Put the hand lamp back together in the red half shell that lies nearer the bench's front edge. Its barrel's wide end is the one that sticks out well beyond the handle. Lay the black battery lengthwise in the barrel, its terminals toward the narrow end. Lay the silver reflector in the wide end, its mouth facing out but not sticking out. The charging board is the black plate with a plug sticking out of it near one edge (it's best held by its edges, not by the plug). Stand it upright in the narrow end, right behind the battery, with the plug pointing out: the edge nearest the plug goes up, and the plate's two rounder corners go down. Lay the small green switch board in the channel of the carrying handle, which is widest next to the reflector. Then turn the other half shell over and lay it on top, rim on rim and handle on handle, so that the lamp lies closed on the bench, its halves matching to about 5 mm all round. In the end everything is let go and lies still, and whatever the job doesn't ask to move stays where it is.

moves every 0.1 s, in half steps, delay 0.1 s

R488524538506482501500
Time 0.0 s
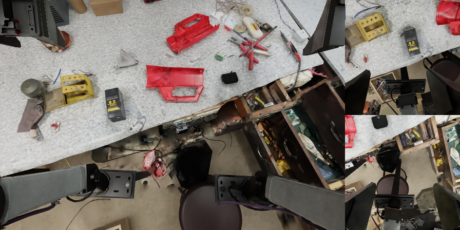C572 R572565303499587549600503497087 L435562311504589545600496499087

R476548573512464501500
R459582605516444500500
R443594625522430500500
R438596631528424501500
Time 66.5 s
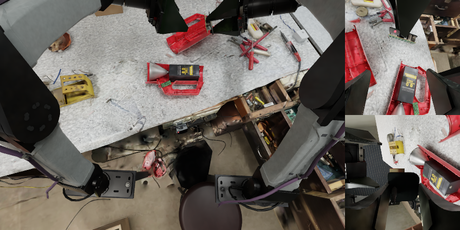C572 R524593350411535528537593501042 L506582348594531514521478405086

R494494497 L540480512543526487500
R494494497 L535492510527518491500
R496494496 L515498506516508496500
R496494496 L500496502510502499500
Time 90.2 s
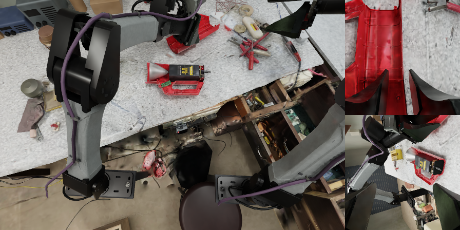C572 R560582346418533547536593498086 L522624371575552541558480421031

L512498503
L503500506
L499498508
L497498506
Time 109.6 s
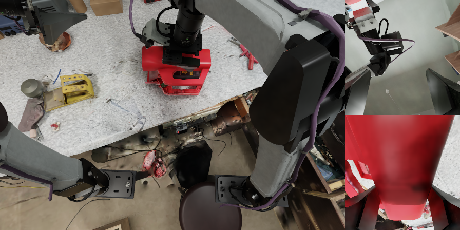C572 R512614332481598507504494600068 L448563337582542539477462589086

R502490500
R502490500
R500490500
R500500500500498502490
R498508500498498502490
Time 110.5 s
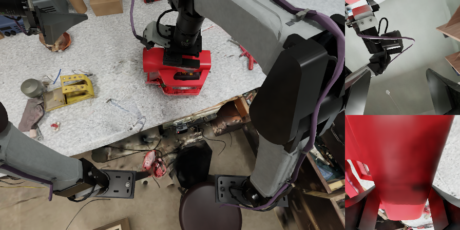C572 R512615332482598507504494600068 L449564337581543539477462590086

R496560500486498498490
R498562496484498498490
R498550496486498498490
R498540496488498499490
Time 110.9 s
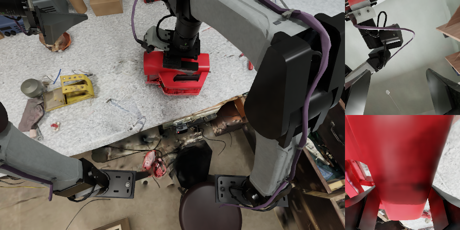C572 R512620333483598504504497600068 L449564337581543539477462590086

R498532496490500501490
R498530496490500501490
R498528496490500501490
R498528496490500501490
R498528496490500501490
R498528496490500501490
R498528496490500501490
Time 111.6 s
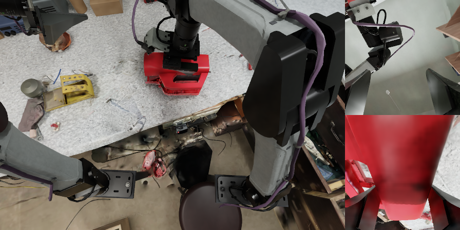C572 R512621332483599503504498600068 L449564337581543539477462590086

R498524496492500501490
R496512498
hold
R498498502
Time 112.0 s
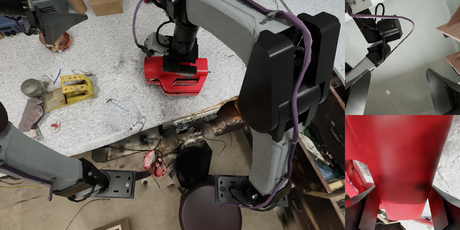C572 R512625332484599500504501600068 L449564337581543539477462590086

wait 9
R500498500500498496490
R502504498
R504512498497498494490
R506516497495500494490
R508520497493500495490
R506516497495500494490
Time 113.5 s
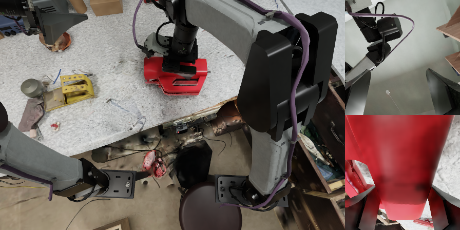C572 R512626332483599498504502600068 L449564337581543539477462590086

R506508497
R504500500
R504498500500500498490
R504498500500500498520
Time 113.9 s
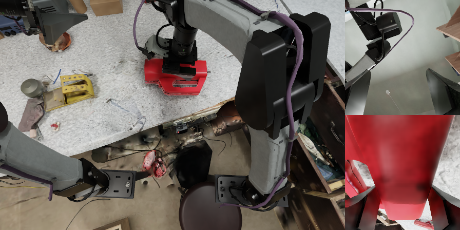C572 R512627331484599497504503600068 L449564337581543539477462590086

R504498500500500498520
R504498500500500498519
R504498500
R504498500
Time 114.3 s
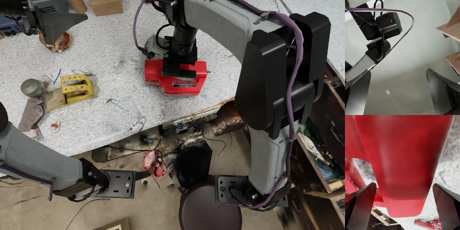C572 R512627331484599497504503600086 L449564337581543539477462590086

R504498500
R502498500
R502474502506500501500
R501450506512498503500
R501430508517498506500
R499408510523498508500
R499386512529500511500
R499376510532500513500
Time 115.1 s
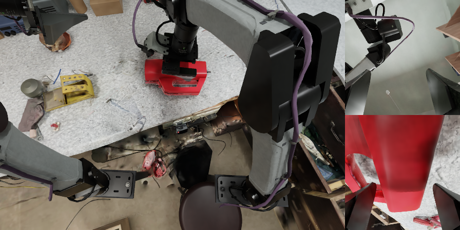C572 R511621332481598503504498600086 L449564337581543539477462590086

R501398508525500509500
R503424506519500506500
R506470501508500501500
R508504495498500498500
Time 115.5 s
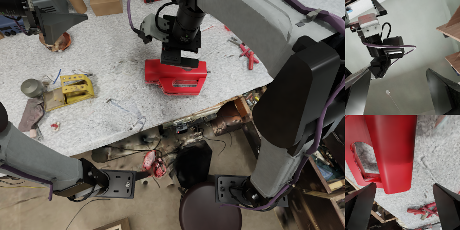C572 R510611334477597511504489599086 L449564337581543539477462590086

R507504493
R505504493
R505504491
R505504493
R505504493
R505504493
R505504491
R503504492
R505504491
R505504491
R505504493
R505504493
R505504491
R505504491
R505504491
R505504491
R505504491
R505502493
R504500496
R502496498
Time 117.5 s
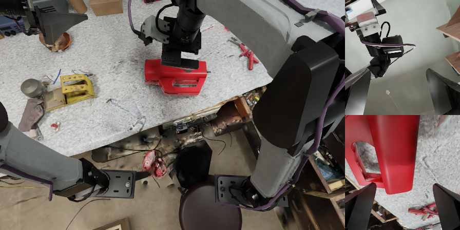C572 R511612333477597510504490599086 L449564337581543539477462590086

R502496498
R502496498
R502496498
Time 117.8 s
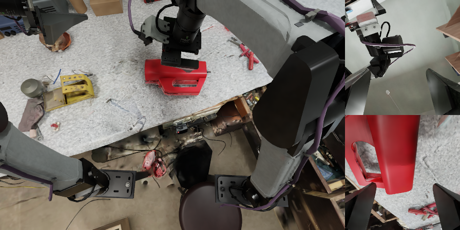C572 R511612333477597510504491599086 L449564337581543539477462590086

done
